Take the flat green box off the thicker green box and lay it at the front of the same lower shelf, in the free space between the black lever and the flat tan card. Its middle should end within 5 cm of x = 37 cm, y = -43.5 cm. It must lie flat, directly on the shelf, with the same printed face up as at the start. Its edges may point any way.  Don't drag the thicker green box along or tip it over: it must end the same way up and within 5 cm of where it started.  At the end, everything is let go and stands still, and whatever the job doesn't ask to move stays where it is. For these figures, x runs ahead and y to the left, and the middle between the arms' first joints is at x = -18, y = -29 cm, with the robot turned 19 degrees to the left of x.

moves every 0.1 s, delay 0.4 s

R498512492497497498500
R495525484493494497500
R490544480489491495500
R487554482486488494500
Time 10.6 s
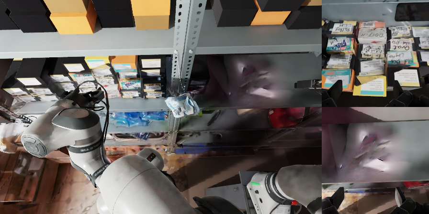C563 R646648349500586551600500499089e633604196 L427654350503556583400502502089e517595224

R483562491484488492500
R481560499483489492500
R477558505484490490500
R475556506485490489500
R472554505487490487500
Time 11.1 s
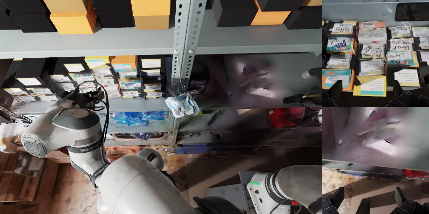C563 R641668340501594534599494515089e635601199 L427654350503556583400502502089e517595224

R471554504488490486500
R470553501491489484500
R468553498493489484500
R466551492497488484500
R466550489499487484500
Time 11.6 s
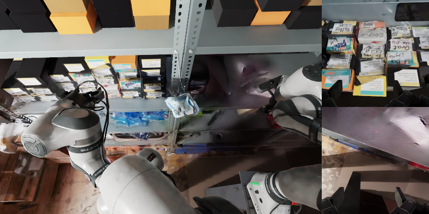C563 R630696340514599510592484535089e635582225 L427654350503556583400502502089e517595224

R465548484503485484500
R464546483505484485500
R464543482509484487500
R464542483512484488500
R464541486514485491500
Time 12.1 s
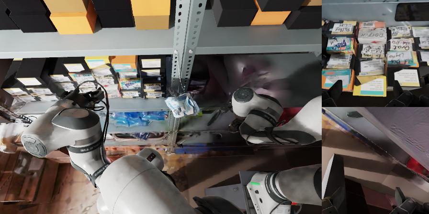C563 R611726335543590506571462559089e623576264 L427654350503556583400502502089e517595224

R464540488515485493500
R466538494516485494500
R469539496517486495500
R472539501517486497500
R474537505517486498500
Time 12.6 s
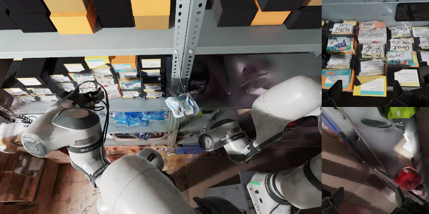C563 R595746326555577532544441568089e609586293 L427654350503556583400502502089e517595224

R478534510517486498500
R480533513517486498500
R483531520517485499500
R486529524516485500500
R488525530515485500500
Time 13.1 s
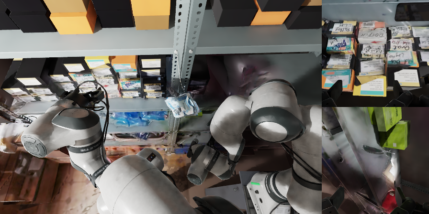C563 R578766325545556569520418554089e579615304 L427654350503556583400502502089e517595224

R489522534515485499500
R491517536514485499500
R493514534513486500500
R495509530510489500500
R495506526508491500500
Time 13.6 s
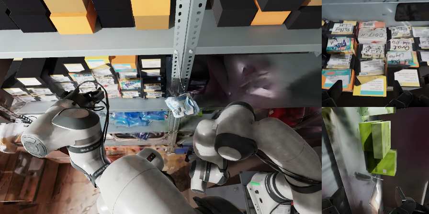C563 R571780336524531592506405531089e562640298 L427654350503556583400502502089e517595224

R496504518505494500500
R498503512503496500500
R499501505
R499500502
hold
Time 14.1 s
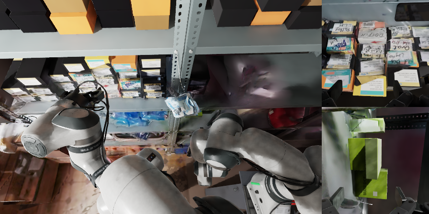C563 R568785352504513599500401513089e558656294 L427654350503556583400502502089e517595224

hold
R497504514505497500491
R494508528509494500491
R496511524507495500494
R497509523503497500493
R494501528503498500493
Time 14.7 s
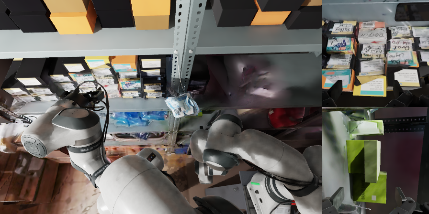C563 R567786355501510599500400510088e558659294 L427654350503556583400502502089e517595224

R496501527502498500494
R500506526500500500493
R498503523500500500493
R497501527500500500493
R499503521500500500493
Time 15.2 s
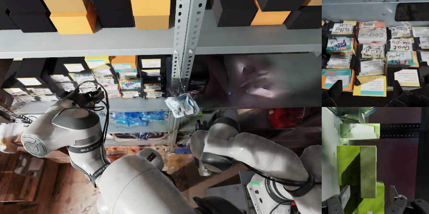C563 R565788369494500600500400500073e559667294 L427654350503556583400502502089e517595224

R500502515500500500492
R498502509500500499495
R499501505500500499460
R500501503500500500460
R500501502500500500460
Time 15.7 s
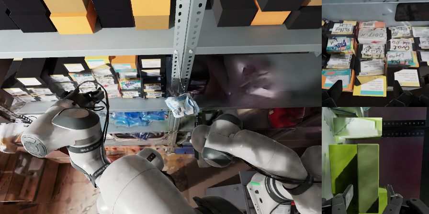C563 R565789380494500600500400500061e561669298 L427654350503556583400502502089e517595224

R501501502500500500460
R501500502500500500463e504499506
R501500502500500500463e504499507
R500496501500500500463
R500492499
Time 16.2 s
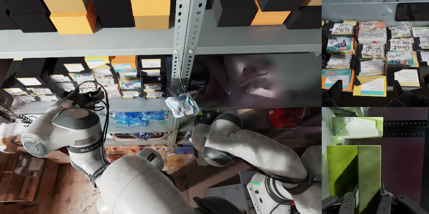C563 R564789382495500600500400500037e562670299 L427654350503556583400502502089e517595224

R498487496
R497483495
R498488497
R500493499
R501498500
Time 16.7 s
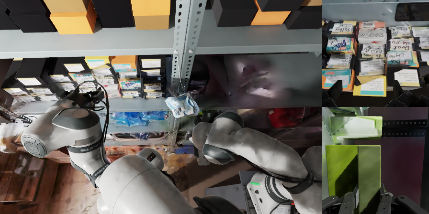C563 R564788382494500600500400500037e562668300 L427654350503556583400502502089e517595224

R501498500
R500498500
R500498500
hold
hold
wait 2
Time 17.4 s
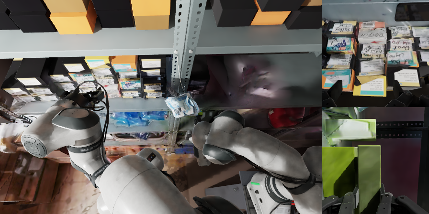C563 R563785381494500600500400500037e562664300 L427654350503556583400502502089e517595224

R499499487
R497499473
R503498456500503500490
R509497450500506500490
R524498464500513500490
R533500480500518500490
R543502493500522500490
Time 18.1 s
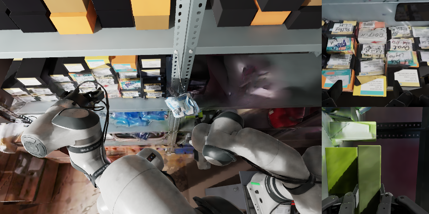C563 R563785374495500600500400500037e561664299 L427654350503556583400502502089e517595224

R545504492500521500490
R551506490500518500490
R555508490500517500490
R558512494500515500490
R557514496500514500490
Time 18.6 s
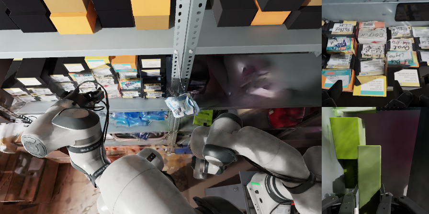C563 R579785360524500597500400500037e561665299 L427654350503556583400502502089e517595224

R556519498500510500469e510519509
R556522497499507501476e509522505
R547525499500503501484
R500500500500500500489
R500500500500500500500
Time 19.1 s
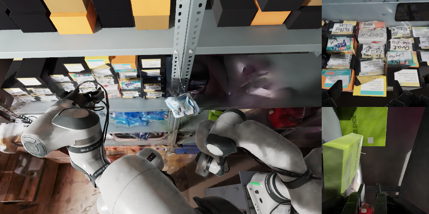C563 R609789356550499587499400500020e567670307 L427654350503556583400502502089e517595224

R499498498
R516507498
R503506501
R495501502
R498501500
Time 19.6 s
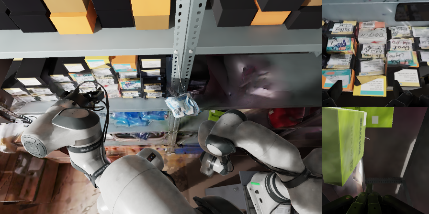C563 R621793355554499584499400499000e569675308 L427654350503556583400502502089e517595224

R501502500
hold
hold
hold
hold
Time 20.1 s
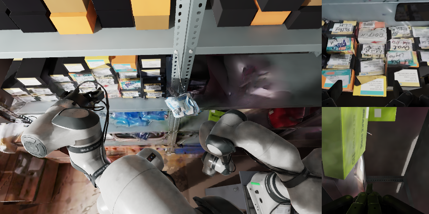C563 R623794355554499584499400499000e570676308 L427654350503556583400502502089e517595224

hold
R502501503495499506500
R503502506489497512500
R505498511486497514500
R504497514486498514500
R501502516487497514500
R500502517487497514500
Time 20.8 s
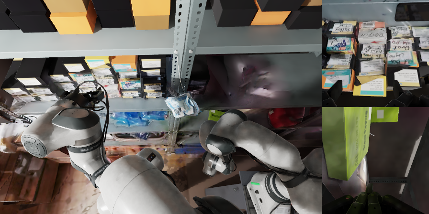C563 R623796355552506585505400504000e570673309 L427654350503556583400502502089e517595224

R492501523487497513500
R483501527487497513500
R486501519492498508500
R489501512495499505500
R485503510497499504500
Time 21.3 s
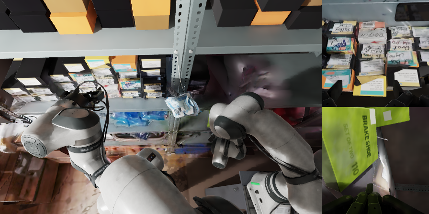C563 R623796363542538582529408528000e576653318 L427654350503556583400502502089e517595224

R481502514497499505500
R489499513497499503500
R494500508497499503500
R493500507497500503500
R493499507
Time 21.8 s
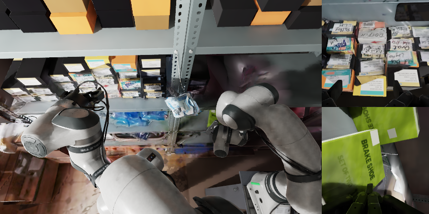C563 R614797372534553578539417539000e583643322 L427654350503556583400502502089e517595224

R495499505499500501500
R498502503
R498505503
R497506505
R498505504
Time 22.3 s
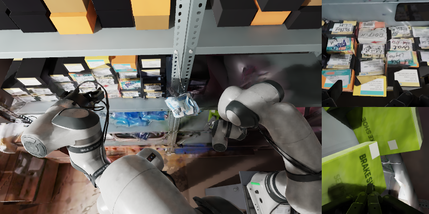C563 R611797376531558576543420543000e586640324 L427654350503556583400502502089e517595224

R499502501
R499502500
R499502500
R499502500
R499502500
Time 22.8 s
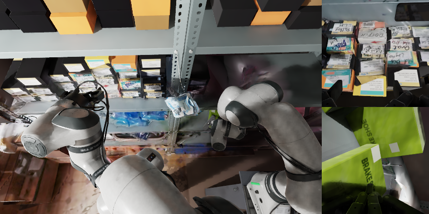C563 R610799378531557576543420543000e586642324 L427654350503556583400502502089e517595224

R499502500
R499502500
R499502500
R499502500
R499503500
R499503500
R499503499
R499503497
R499503495
R499503490
R500504486
R500503485
R500500487
R500501490
R500501492
R500502493
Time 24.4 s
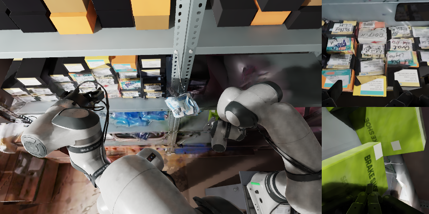C563 R610799376531557576543420543000e585642324 L427654350503556583400502502089e517595224

R500502493
R500503493
R500502493
R500502494
R500501495
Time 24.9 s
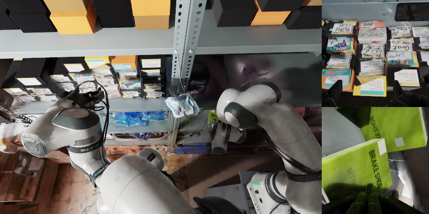C563 R610800372531558576543421543000e584642323 L427654350503556583400502502089e517595224

R500501498
R500501498
R500500500
hold
hold
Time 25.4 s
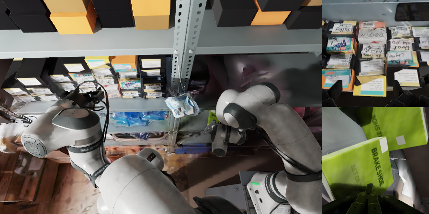C563 R610800370531558576543421543000e584642323 L427654350503556583400502502089e517595224

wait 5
R500497501
R500494503
R499493509
R499493513
R500496513
R500497511
R500496509
R499496507
R500498506
R500499507
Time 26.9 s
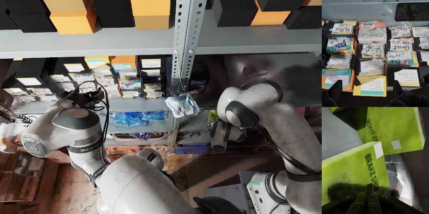C563 R609798374531558575543421543000e585641323 L427654350503556583400502502089e517595224

R500499509
R500500506
R501500502
hold
R500498501
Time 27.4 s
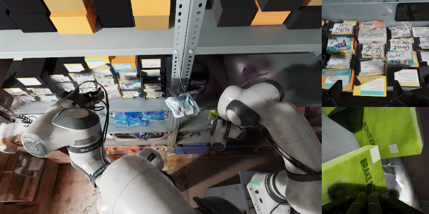C563 R609798378531558575543421543000e586640324 L427654350503556583400502502089e517595224

R500498502
hold
hold
hold
hold
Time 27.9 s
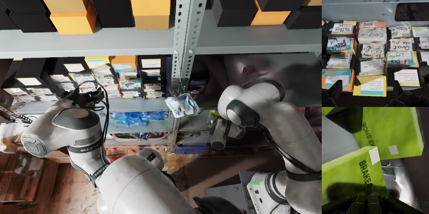C563 R609798379531558575543421543000e586640324 L427654350503556583400502502089e517595224

R492494500
R484489500501501501500
R472489499501502502500
R467494499501502501500
R469498500501502501500
R470500505501503501500
R470503508
R471504509500502501500
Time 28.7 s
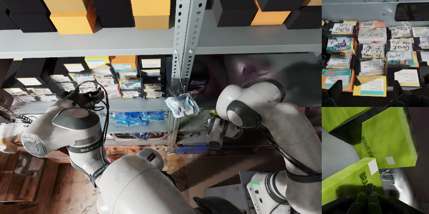C563 R601794379530557576545421541000e585637322 L427654350503556583400502502089e517595224

R484511504
R497516500
R505518499
R506516500
R511510498
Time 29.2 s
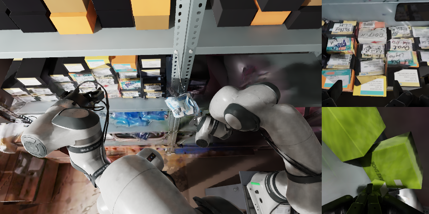C563 R585794382531557576549422539000e582639320 L427654350503556583400502502089e517595224

R515506496
R519504494
R521504493
R522505494
R521506494
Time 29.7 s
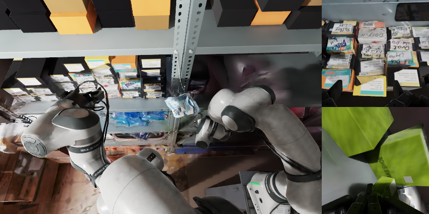C563 R587800381531557576549422539000e581645321 L427654350503556583400502502089e517595224

R520507494
R517507494
R513506496
R510506497
R508505497
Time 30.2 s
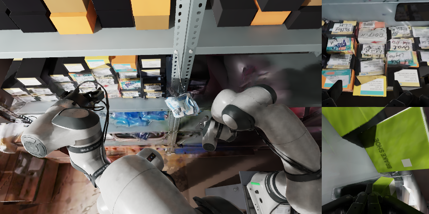C563 R599803378531557576549422539000e583646323 L427654350503556583400502502089e517595224

R509506496
R508505498
R506504499
R506505498
R506505497
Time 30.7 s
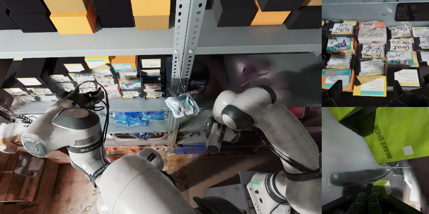C563 R604805376531557576549422539000e584648324 L427654350503556583400502502089e517595224

R506505498
R504503499
R501502500
hold
hold
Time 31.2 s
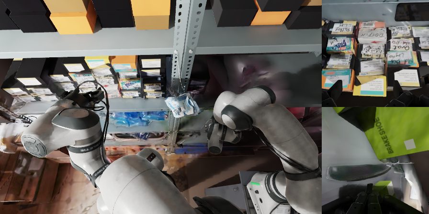C563 R606806375531557576549422539000e584649324 L427654350503556583400502502089e517595224

hold
R497492496
R494482492
R502471476501501498500
R512468463503501497500
R516480458505501494500
R512491463506500493500
R509498470506501493500
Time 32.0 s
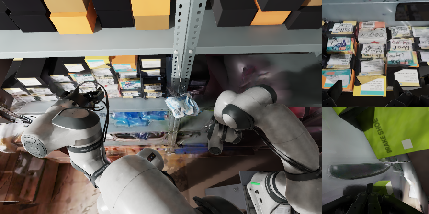C563 R606803373532557576549422539000e583647323 L427654350503556583400502502089e517595224

R510501470508502490522
R508502473509502488522
R503505480507501490518
R500503492503500496537e489513489 Le500500500
R501498502500501500528e493498492 Le500500500
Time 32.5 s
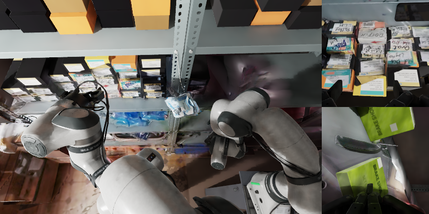C563 R613796355539547580540414531002e576646317 L427654350503556583400502502089e517595224

R501497504499501500527e492495490 Le500500500
R501498500500500500517e487499484 Le500500500
R498499498501500500508e485501481 Le500500500
Re487502482 Le500500500
Re489501484 Le500500500
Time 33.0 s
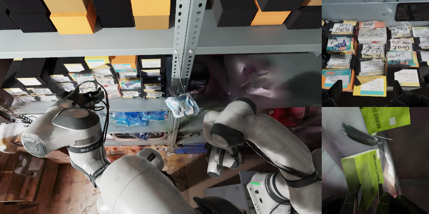C563 R615798348544537582532408524037e569654311 L427654350503556583400502502089e517595224

Re488501483 Le500500500
R500503494505500494500
R500506488509501488500
R499508489508501490500
R498508494506501492525
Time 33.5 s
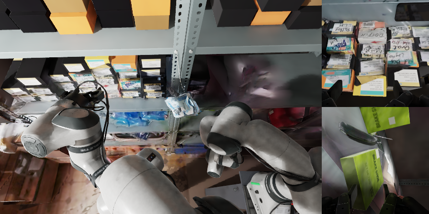C563 R615797348544537582532408524050e565654306 L427654350503556583400502502089e517595224

R500504500506502491525
R500507497507502490522
R498508495505501495512
R497504499504500496517
R497502502504501495514
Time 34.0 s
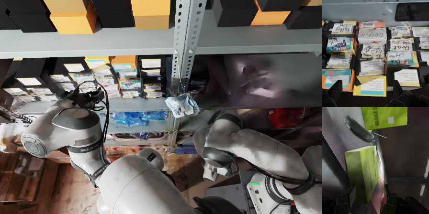C563 R615800345549522585519403515054e560666297 L427654350503556583400502502089e517595224

R498506500505501493514
R497509498506501493507
R496505499505500495500
R496503501
R498500501
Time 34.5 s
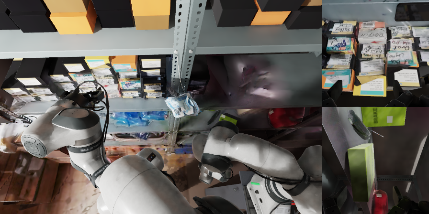C563 R615802344553508584506400505082e561677294 L427654350503556583400502502089e517595224

R498499501
hold
hold
hold
hold
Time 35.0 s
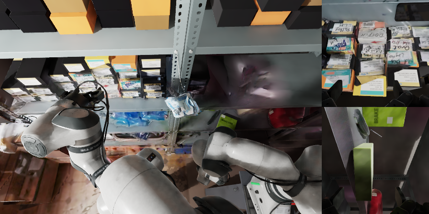C563 R615804343554499584499400500089e562685291 L427654350503556583400502502089e517595224

hold
hold
hold
hold
hold
R506505510500500500489
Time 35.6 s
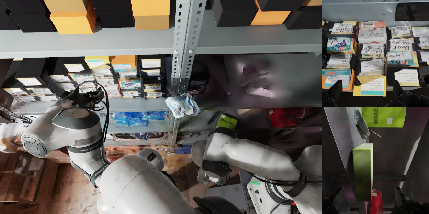C563 R614804343554499584499400500089e562685290 L427654350503556583400502502089e517595224

R510510520500500500489
R509510518499500500493
R508509513499500500491
R507505510500500500490
R507505509500500500491
R507505509500500500490
R504503509500499500490
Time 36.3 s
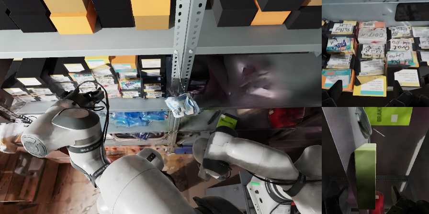C563 R618807349554500584499400500078e564688292 L427654350503556583400502502089e517595224

R503502507500500500490
R503503503500500500460
R501502502500500500460
R500501501500499500460e504501507
R500501502500499500460e505501507
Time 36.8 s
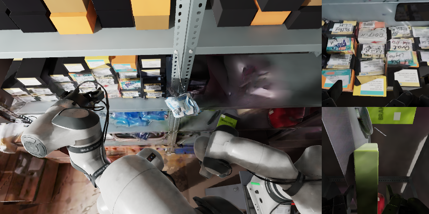C563 R621808353554500584499400500060e565689294 L427654350503556583400502502089e517595224

R501500501500500500463
R501500500500500500463
R499497500500500500463
R499493499
R500489499
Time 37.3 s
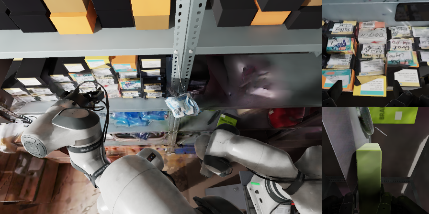C563 R622808354554500584500400500037e566689295 L427654350503556583400502502089e517595224

R502487500
R502492500
R501496500
hold
hold
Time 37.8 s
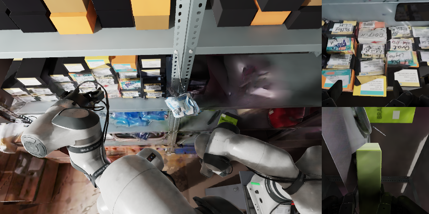C563 R622806354554500584500400500037e566687296 L427654350503556583400502502089e517595224

hold
hold
hold
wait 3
R509500502
R517500503
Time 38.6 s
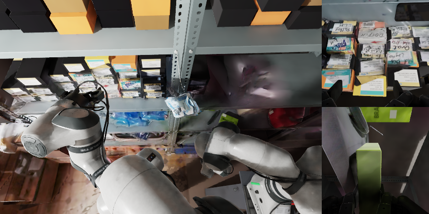C563 R622804354554500584500400500037e566685297 L427654350503556583400502502089e517595224

R525503504
R525506503
R518508503
R512508503
R506508503
R504508503e509507508
R502507503e509506509
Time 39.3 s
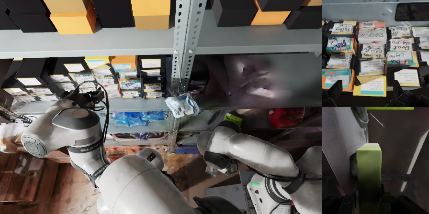C563 R631805355554500584500400500037e567687299 L427654350503556583400502502089e517595224

R501505503
R501502501
hold
hold
hold
